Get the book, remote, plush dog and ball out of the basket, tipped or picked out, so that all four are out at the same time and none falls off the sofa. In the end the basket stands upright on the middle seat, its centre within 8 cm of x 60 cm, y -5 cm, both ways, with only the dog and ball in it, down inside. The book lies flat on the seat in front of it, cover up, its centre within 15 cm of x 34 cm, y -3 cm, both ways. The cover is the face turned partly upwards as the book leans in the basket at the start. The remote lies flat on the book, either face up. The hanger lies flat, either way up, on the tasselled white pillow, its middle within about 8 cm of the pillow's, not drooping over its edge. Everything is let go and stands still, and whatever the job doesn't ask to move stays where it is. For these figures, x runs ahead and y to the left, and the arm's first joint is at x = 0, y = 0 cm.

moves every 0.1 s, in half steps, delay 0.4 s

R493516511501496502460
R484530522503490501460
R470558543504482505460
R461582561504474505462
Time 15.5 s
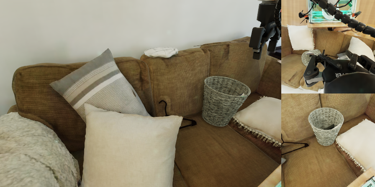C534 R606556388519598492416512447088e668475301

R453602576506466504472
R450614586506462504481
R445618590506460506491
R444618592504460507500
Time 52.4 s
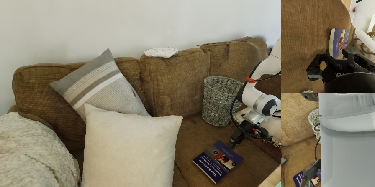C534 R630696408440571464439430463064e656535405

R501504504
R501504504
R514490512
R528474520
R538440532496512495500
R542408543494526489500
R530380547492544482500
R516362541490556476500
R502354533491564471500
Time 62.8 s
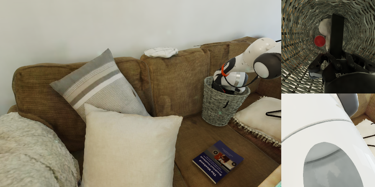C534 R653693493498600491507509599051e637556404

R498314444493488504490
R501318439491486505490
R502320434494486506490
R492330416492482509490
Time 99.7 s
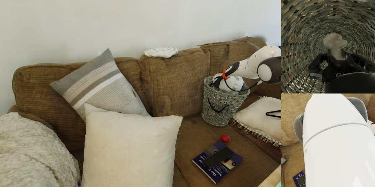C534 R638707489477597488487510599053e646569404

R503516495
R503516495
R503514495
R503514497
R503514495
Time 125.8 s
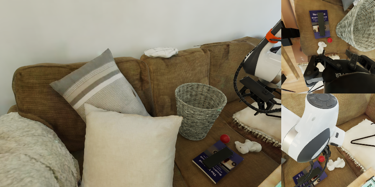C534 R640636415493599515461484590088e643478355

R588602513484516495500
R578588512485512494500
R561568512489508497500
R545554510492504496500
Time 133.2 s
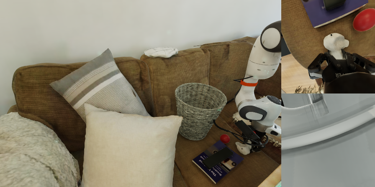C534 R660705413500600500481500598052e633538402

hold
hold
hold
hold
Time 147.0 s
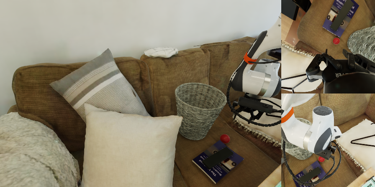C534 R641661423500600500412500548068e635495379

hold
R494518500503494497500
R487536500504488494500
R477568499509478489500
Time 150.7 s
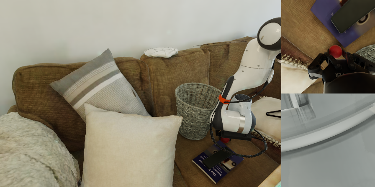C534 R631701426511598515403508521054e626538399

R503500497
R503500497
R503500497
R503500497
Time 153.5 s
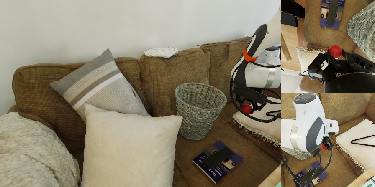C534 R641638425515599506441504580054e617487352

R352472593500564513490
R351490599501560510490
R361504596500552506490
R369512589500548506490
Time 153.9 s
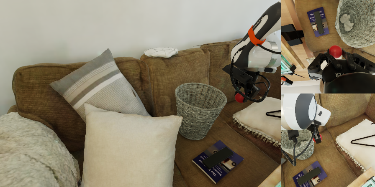C534 R625625430507600501478500598054e617483342

R386514577497538505490
R398514567498532507490
R414510553498522507490
R428506543499516509490e483530531
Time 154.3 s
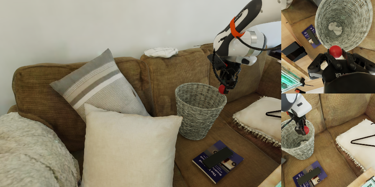C534 R608623442503600501508499600054e608490344

R442504528499510509490e494516525
R449502519499504511490
R455498511497500511490
R456496508497500511490
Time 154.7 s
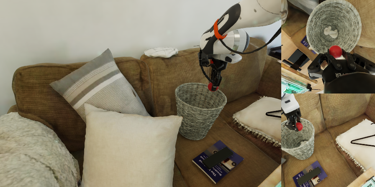C534 R600624449505600501522498597054e602497347

R458496505497498509490
R456496506497498509490
R458498505499498509490
R458498505499498509490
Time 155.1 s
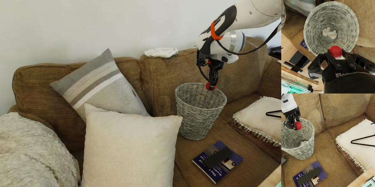C534 R599625451505600501525498597054e601498348

R459498505499498509490
R459498505499498509490
R459498505499498509490
R459498505499498509490
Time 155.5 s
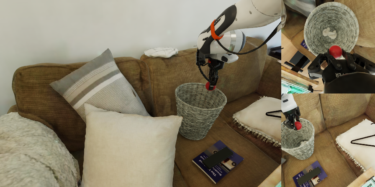C534 R598625451504600500525498597054e601498349

R459498505499498509490
R464498505499498509490
R474498504498500507490
R486496502
R492498501
R494498500
R495500497
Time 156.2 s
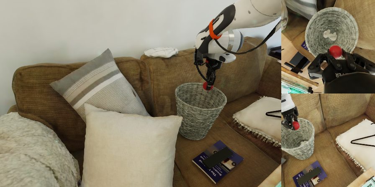C534 R594625451502600500524499597054e601498349

R495500497
R495500497
R495500497
R495500497
R496500499
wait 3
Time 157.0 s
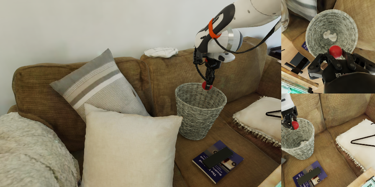C534 R594625452501600500525500597054e601499349

R503518495498500501490
R508538491494502500490
R516572484491502499490
R524600484489504497490
R530620484486504496490
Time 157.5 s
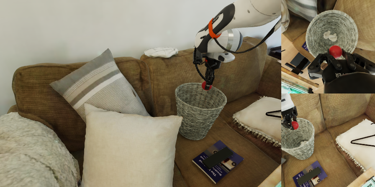C534 R593625451501600500525500597054e601499350

R533630485485502494490
R534634489487502492490
R532634489487500494490
R527634491487500494490e480590561
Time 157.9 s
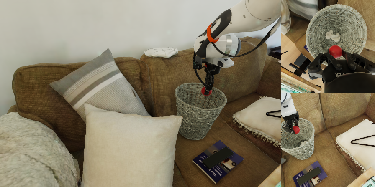C534 R595636447499600493529507595054e599503355

R525634494490500495490e486592561
R521634501492498496490
R520634508
R515634514
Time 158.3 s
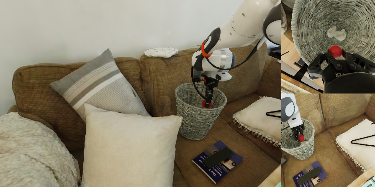C534 R598655443501599485533514593054e596514363

R513634515503494497490
R513622515505494496490
R514608517505494496490
R514592518505494496490
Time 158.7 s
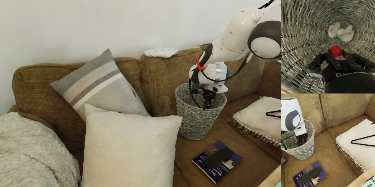C534 R600674441501598479535519592054e595526370

R513578519506494498490
R514564517506494498490
R514552517506494498490
R515536514505494496490
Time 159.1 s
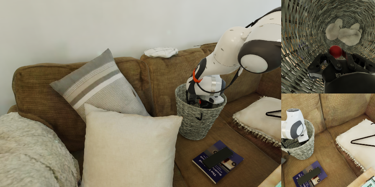C534 R600690441501598479535520591054e594538375

R514524512505492496490
R514516512505494496490
R516510510506494498490
R517510507505494496490
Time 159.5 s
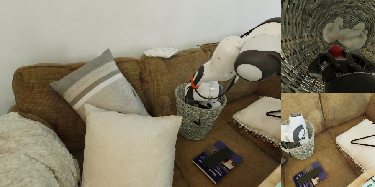C534 R599697442501598479535520591054e595544377

R519508506505494496490
R519508506505494496514e504504505
R519510506505494496510
R519508506503494497510
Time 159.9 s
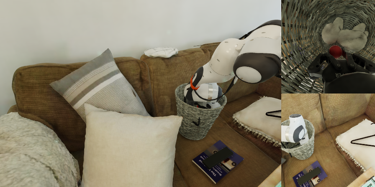C534 R599698442501598479535519592054e595546377

R521506506503494497500
R521506506503494497500
R520506504503494495500
R520504502503492495500
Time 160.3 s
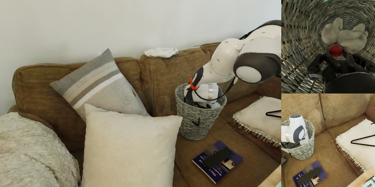C534 R599698443500598480535519592064e595546377

R520504502504492494500
R520504502504492494500
R520504502504492494500
R521504501503492495500
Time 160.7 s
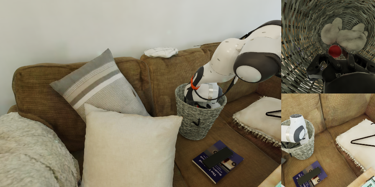C534 R599698443500598480535519592064e596546378

R521504501503492495500
R521504499503494495500
R519504500503494495500
R519504500503494495500
R518504498503494495500
R518504498503494495500
R518504498503494495500
R520504498501494496500
R520504498501494496500
R518504496501496497500
R516504499
R516502497
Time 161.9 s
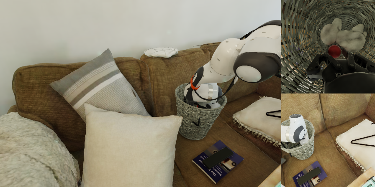C534 R599698444501598481535518592064e596546378

R514502498
R514502498
R514502498
R514502498
R514502498
R511502496
R508502498
hold
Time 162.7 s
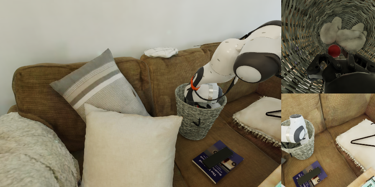C534 R600698444501598481534518592064e596546378

hold
hold
R501480502
R500460506
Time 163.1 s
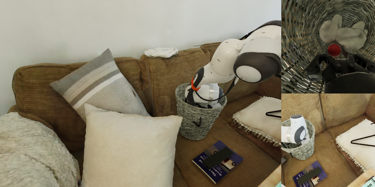C534 R601699443502598481533517593064e596546378

R499426509
R497396511
R497362505
R496338493
R492326484497502499500
R490320476
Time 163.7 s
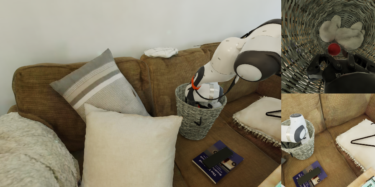C534 R602694446502598483532516593064e596542377

R485320473500504500500e517356431
R482324472503506501500e524358427
R478326471507508502500
R478326471509508503500
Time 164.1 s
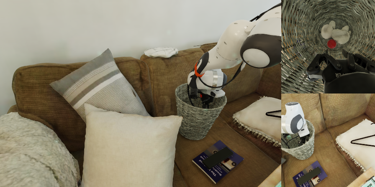C534 R602674449503599484530514594064e596528373

R476328472509508503500
R474332471510508505500
R474348473510508505500
R476362472508508506500
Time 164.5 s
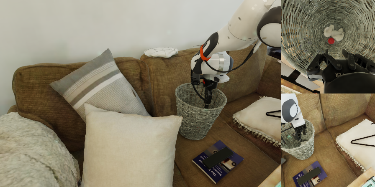C534 R599650450503599489529509595064e599511364

R481386475506508504500
R484404476504508505500
R486428477501508504500e545450464
R489444480501508504500
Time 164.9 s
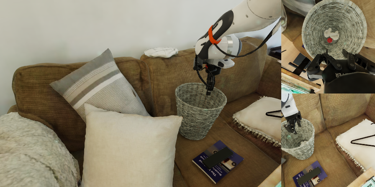C534 R596629450502600497529502596064e604498354

R492460482499508503500
R492472484499508503500
R493478485499508503500
R492482488499508503500
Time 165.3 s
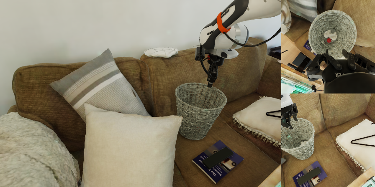C534 R595618449501600500529499596064e609491349

R492482490499508503500
R492482490501508502500
R491480490501508502500
R491480490501508502500
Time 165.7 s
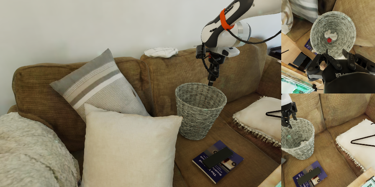C534 R595617448501600500529500596064e611489348

R491480492501508502500
R491480492501508502500
R493480492501508502500
R493480492501508502500
R493480492501508502500
R491480492501508502500
R491480492501506502500
R491482492
R494486494
R496488495
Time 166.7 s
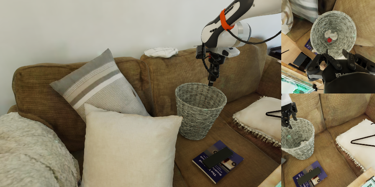C534 R595617448501600500530500595064e611489348

R496488495
R496488495
R496488495
R496490495
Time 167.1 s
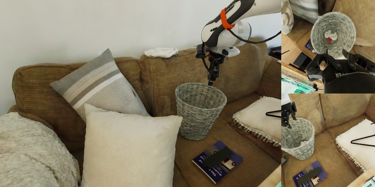C534 R594616448501600500530499595064e611488347

R496492495
R496496495
R499498496
hold
hold
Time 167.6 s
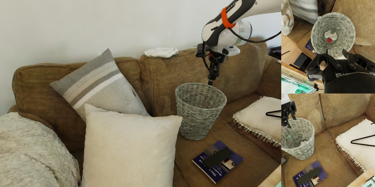C534 R594615448500600501531499595064e612488347

hold
hold
hold
hold
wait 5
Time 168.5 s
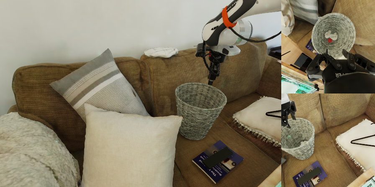C534 R594615447500600500532500595064e612488346

hold
hold
hold
hold
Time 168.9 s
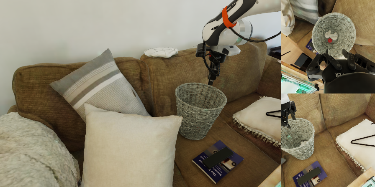C534 R594615447500600500532500595064e612488346

done
